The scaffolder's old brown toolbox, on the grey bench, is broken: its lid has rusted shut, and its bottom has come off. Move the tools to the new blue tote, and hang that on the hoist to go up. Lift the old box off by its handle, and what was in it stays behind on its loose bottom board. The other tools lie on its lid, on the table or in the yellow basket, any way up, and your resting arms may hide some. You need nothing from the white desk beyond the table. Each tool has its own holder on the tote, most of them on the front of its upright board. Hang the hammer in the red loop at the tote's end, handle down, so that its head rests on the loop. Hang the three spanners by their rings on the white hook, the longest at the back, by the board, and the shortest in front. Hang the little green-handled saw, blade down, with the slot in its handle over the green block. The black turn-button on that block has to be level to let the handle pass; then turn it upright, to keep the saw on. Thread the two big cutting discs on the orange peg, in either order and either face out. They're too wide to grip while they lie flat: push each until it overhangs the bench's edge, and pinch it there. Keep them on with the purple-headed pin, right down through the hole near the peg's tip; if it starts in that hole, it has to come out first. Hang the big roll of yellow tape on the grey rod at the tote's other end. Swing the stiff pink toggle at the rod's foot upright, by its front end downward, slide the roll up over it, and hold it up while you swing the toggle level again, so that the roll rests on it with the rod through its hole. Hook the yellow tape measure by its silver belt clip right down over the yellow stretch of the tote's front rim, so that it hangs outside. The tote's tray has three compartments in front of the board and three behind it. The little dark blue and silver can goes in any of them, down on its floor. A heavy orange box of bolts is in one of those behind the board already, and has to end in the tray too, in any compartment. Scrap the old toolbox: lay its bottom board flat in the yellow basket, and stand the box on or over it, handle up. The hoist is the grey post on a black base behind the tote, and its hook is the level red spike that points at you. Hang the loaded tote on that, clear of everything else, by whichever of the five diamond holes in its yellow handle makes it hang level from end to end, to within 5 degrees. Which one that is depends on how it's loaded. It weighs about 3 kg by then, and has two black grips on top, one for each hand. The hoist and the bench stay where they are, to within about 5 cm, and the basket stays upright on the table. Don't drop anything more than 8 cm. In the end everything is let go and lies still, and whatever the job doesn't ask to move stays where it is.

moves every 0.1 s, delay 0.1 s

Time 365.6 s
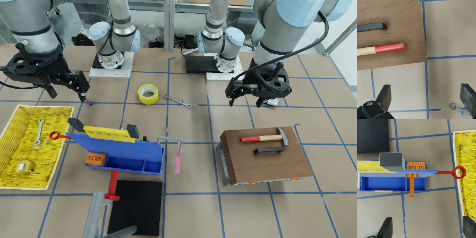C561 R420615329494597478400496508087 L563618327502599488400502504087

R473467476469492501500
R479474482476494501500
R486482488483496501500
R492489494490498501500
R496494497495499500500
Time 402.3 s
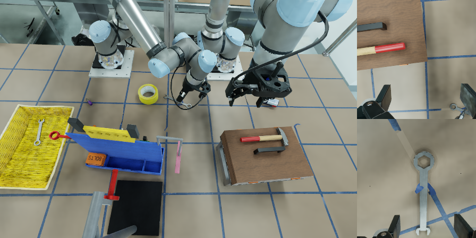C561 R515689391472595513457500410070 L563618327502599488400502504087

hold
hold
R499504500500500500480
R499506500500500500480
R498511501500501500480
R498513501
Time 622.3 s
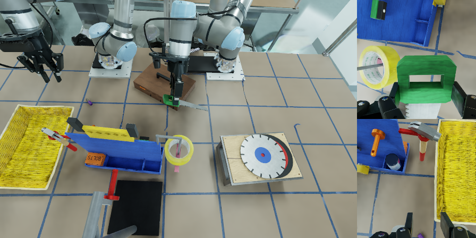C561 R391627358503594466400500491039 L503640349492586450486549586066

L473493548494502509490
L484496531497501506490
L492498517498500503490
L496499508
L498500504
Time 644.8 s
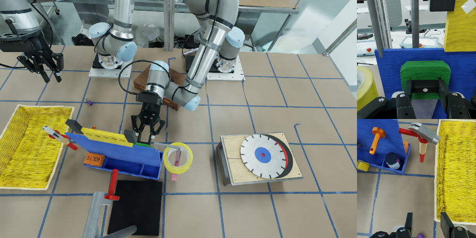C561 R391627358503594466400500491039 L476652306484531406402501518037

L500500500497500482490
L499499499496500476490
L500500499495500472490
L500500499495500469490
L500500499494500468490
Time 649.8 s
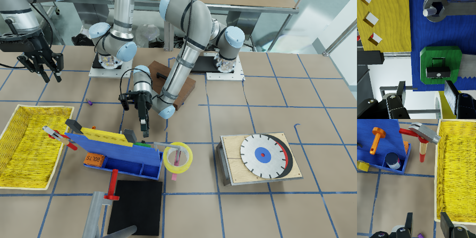C561 R391627358503594466400500491039 L478646313513500401502600500053

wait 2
L499500498
L499500498
L499500498
L499500498
L499501498
L500502499
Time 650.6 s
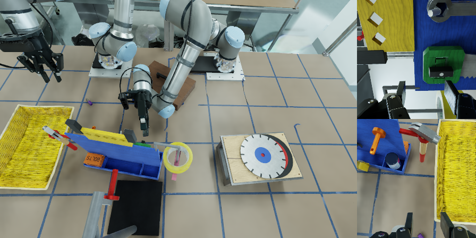C561 R391627358503594466400500491039 L477645314513500401501600500053

L500502499
hold
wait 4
L507497499503500500522
L513493498505499500522
L530480495513499502522
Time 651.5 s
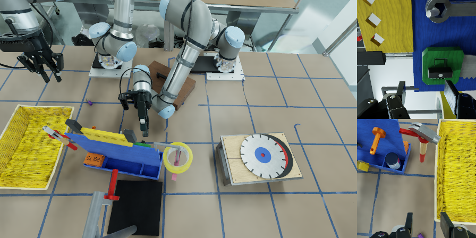C561 R391627358503594466400500491039 L478646313513501401502600501053

L545468493519498503522
L559459490525497504508
L569454490529497504500
L575451490532497505500
L560462494525497504500
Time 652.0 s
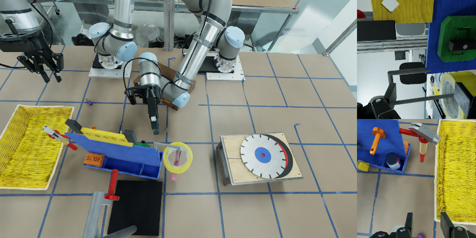C561 R391627358503594466400500491039 L491636310515521403500598521076

L561462495525497504500
L563460495526497504500
L568455493529497504500
L574451492531497504500
L558460494524497504500
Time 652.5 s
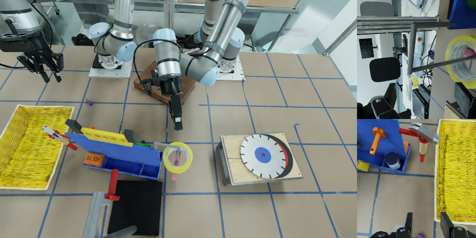C561 R391627358503594466400500491039 L510625306517548414496588548076

L560458495525497504500
L561456495526497504500
L567452493529497504500
L554460495523497504500
L538471498516498503500
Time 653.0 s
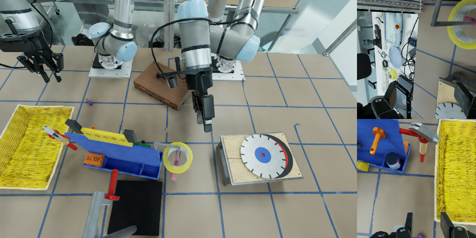C561 R391627358503594466400500491039 L529612303517571432492570571076

L522482500509499502500
L511489501504499501500
L505493501
L502495500
L501496500
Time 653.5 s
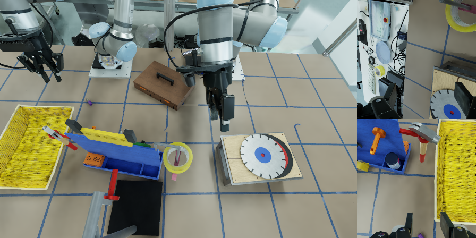C561 R391627358503594466400500491039 L536607303517578440489562578076

L501497500
L501497500
L500497500
L500497501
L500497501
L500498501
L500498501
L500498501
L500498501
L500498500
L500498500
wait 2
L507513496504501500500
L528549487516502499500
L557597480531504501500
L553592482529504501500
L575622485540505505500
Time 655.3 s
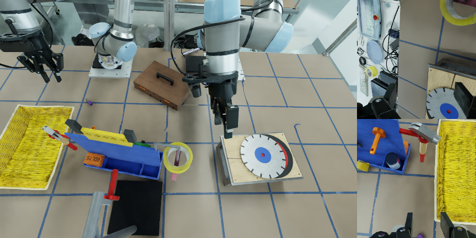C561 R391627358503594466400500491039 L542616300516584449491553584076

L558594492531504505500
L572612500537504510500
L555584503528502509500
L560590509530502513500
L551575511525501513500
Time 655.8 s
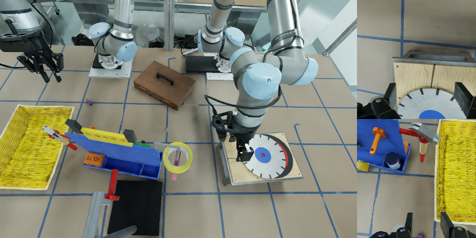C561 R391627358503594466400500491039 L562647297510598481492520598076

L538556510519501510500
L525536507512500507500
L513520504507500504500
L506510502504500502500
L503506501
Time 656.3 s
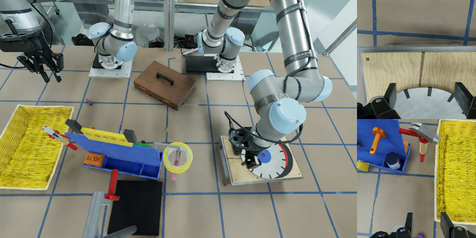C561 R391627358503594466400500491039 L572663300501600499492501600076

L501503501
L501502500
hold
hold
hold
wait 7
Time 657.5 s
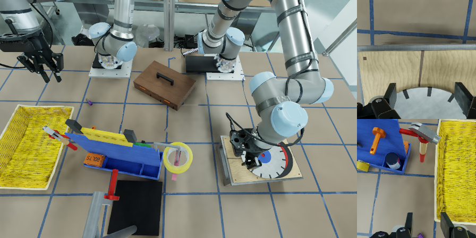C561 R391627358503594466400500491039 L573664300500600501492499600076

L500503500
L500506500
L501512500
L501517501
L501521501
L502523501
L501521501
L501519501
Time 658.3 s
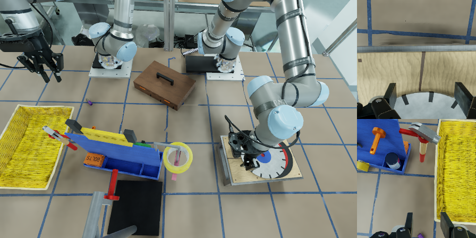C561 R391627358503594466400500491039 L573668300500600501492499600076

L503513501
L505509501
L508505501
L511503502
L513502502
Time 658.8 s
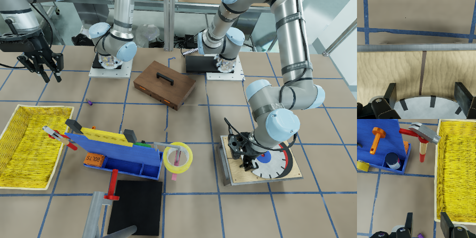C561 R391627358503594466400500491039 L574672300500600501492499600076

L515501502
L516500502
L517499502
L517499502
L517499502
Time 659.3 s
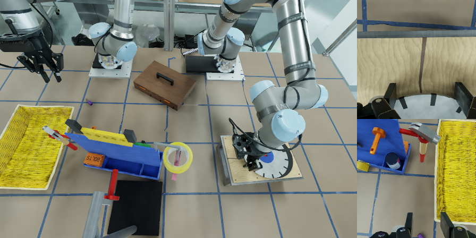C561 R391627358503594466400500491039 L579673300500600501492499600076

L517499502
L517499502
L513499501
L509499501
L505499501
